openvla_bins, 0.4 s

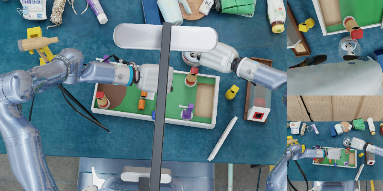R 226 -116 1147, 10 5 99, -94 -31 11, 37, tips -7 93 120, -23 121 145, -25 79 89, -39 79 74, -58 82 68. L 41 -34 1116, 2 23 97, 99 14 -5, 29, tips 3 95 121, 24 119 144, 24 77 86, 39 75 74, 56 75 66. Camera 1244, 0 -28 -96

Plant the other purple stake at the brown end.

127 128 128 128 128 128 108 128 128 128 128 128 128 128 128 128 128 128 128 128 128 128 194 164 115 104 122 128 93 128 128 128 128 128 128 128 128 128 128 128 128 128 128 128
